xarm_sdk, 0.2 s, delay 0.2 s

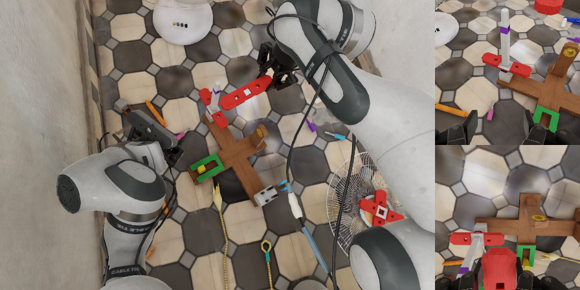R 658 -155 327, -8 24 -97, -95 -33 0, 41. L 563 133 271, 45 -51 -73, -75 -66 0, 60. Camera 308 115 1003, 27 -14 -95, -21 -97 8
right.set_servo_cartesian([658.2, -154.8, 327.2, 180.0, 14.8, -71.0])
right.set_gripper_position(387)
left.set_servo_cartesian([562.9, 133.0, 270.7, 180.0, -42.8, -48.9])
left.set_gripper_position(568)

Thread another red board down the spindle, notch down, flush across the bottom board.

right.set_servo_cartesian([706.3, -103.4, 315.2, 179.7, 14.3, -71.6])
right.set_gripper_position(8)
left.set_gripper_position(574)
